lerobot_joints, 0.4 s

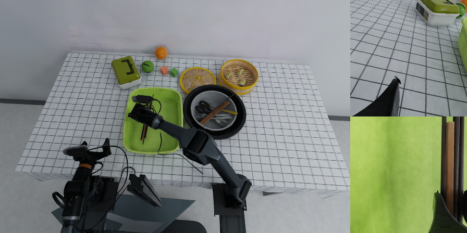R joints 58 132 -118 -20 66 69, 326 109 69, 34 0 -94, -7 -100 -2, 22. L joints 3 1 2 0 23 -14, 172 308 117, 93 5 -37, 13 -97 19, 100. Camera -107 -42 908, 47 1 -88, 4 -100 1
{"right_j1.pos": 58.2, "right_j2.pos": 132.0, "right_j3.pos": -118.4, "right_j4.pos": -19.5, "right_j5.pos": 65.8, "right_j6.pos": 69.2, "right_grip.pos": 22, "left_j1.pos": 3.2, "left_j2.pos": 0.6, "left_j3.pos": 2.1, "left_j4.pos": 0.4, "left_j5.pos": 22.5, "left_j6.pos": -13.6, "left_grip.pos": 100}

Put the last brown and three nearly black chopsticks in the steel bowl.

{"right_j1.pos": 57.4, "right_j2.pos": 128.1, "right_j3.pos": -114.0, "right_j4.pos": -21.2, "right_j5.pos": 64.8, "right_j6.pos": 71.8, "right_grip.pos": 0, "left_j1.pos": 3.2, "left_j2.pos": 0.6, "left_j3.pos": 2.1, "left_j4.pos": 0.4, "left_j5.pos": 22.5, "left_j6.pos": -13.6, "left_grip.pos": 100}
